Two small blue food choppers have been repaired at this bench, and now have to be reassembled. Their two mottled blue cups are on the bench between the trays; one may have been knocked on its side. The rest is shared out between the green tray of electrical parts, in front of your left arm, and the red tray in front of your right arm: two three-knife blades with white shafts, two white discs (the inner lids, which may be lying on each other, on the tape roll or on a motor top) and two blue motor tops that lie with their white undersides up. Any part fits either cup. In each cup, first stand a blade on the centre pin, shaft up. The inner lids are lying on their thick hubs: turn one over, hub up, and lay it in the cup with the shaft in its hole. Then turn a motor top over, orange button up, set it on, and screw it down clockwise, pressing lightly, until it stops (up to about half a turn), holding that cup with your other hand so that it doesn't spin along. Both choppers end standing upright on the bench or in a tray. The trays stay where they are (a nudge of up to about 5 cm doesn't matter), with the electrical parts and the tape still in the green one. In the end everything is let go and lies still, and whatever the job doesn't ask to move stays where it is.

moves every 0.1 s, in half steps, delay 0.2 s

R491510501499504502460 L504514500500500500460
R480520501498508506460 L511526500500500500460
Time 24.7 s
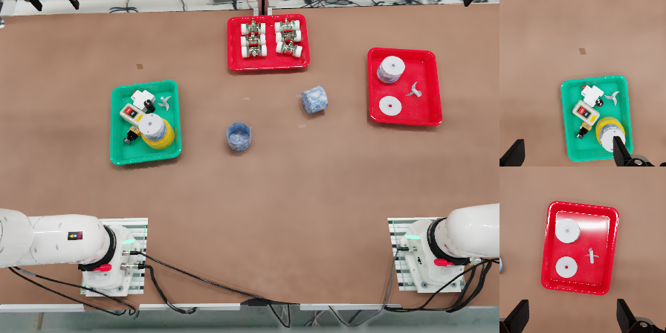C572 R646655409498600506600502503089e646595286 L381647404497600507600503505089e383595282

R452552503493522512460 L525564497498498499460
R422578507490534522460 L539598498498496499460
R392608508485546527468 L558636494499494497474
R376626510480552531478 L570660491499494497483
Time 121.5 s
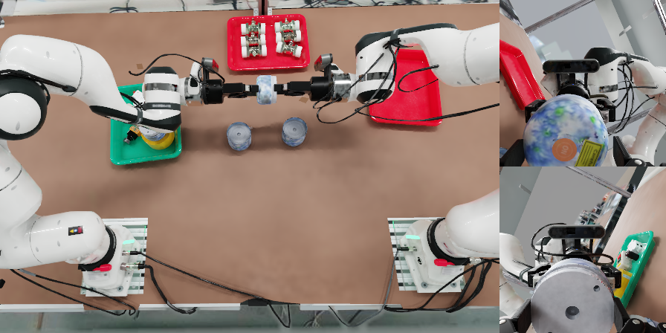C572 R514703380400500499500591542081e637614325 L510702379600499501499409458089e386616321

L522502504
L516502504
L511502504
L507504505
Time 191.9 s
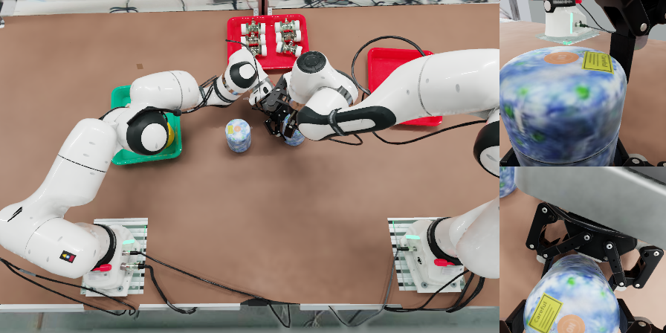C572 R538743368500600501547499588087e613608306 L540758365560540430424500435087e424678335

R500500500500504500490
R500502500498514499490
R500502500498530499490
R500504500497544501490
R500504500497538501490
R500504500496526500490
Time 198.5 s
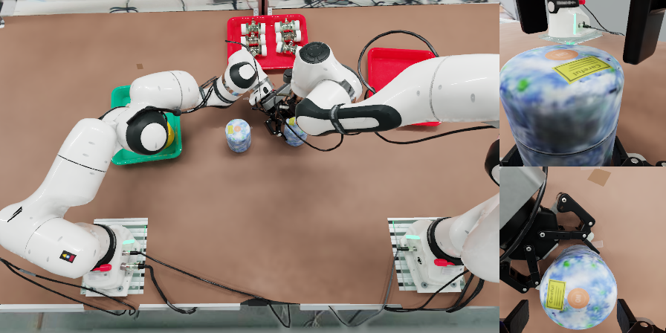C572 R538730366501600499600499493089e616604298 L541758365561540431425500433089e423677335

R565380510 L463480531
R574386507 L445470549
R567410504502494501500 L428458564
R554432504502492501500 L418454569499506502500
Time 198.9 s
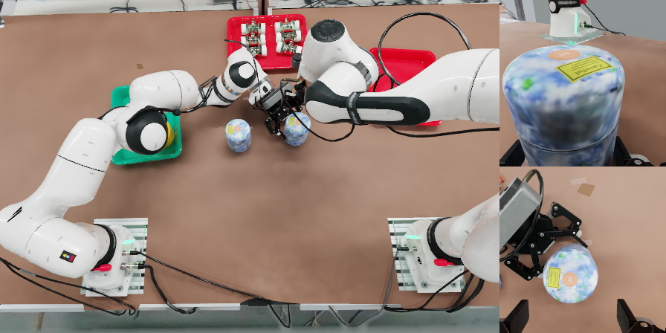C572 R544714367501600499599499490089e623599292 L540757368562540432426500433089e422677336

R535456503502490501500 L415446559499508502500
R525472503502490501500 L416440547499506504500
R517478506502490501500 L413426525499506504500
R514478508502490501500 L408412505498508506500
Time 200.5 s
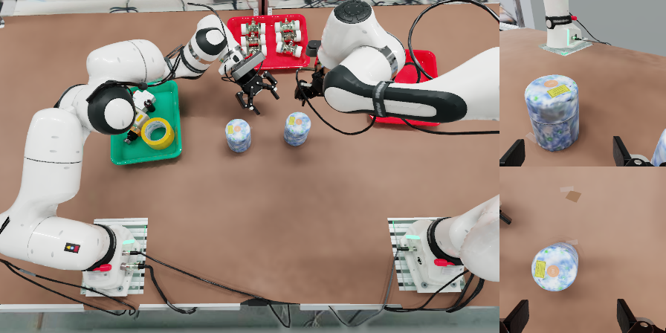C572 R551705367500600500600500494089e630596287 L516736380560541431425500434089e408658341

R499502504 L497492497
R499502504 L501496496
R499502504 L503500497
R499502504
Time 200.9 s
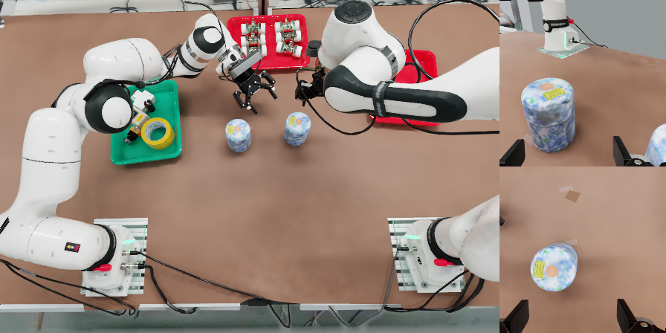C572 R551706367500600499600500493089e630596287 L514734380560540430424500435089e407657341

R499502504
R499502504 L503502503
R497502503 L503502503
R497502503 L503502503
R497502503 L503502503
L503502503
L503502503
L503502503
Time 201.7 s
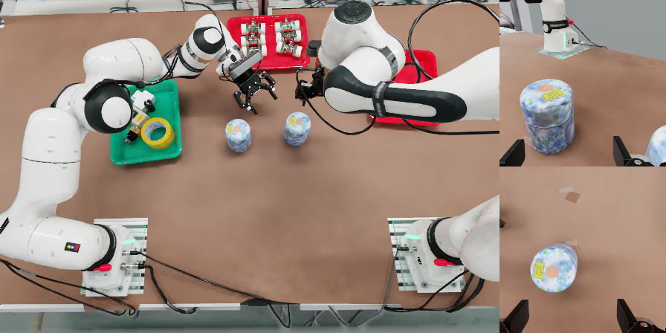C572 R551706367500600500600500494089e630596287 L514734379560540430424499435089e407657341

L503502503
L503502503
L503502503
L503502503
L503502503
L503502503
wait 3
L500504500
L500504500
hold
hold
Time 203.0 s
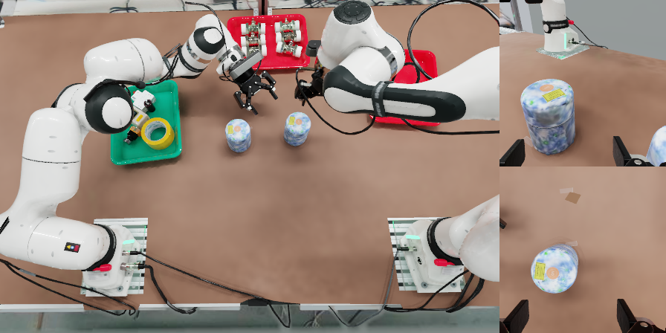C572 R551706367500600500600500493089e630596287 L515734380560540430424500435089e407657341

done
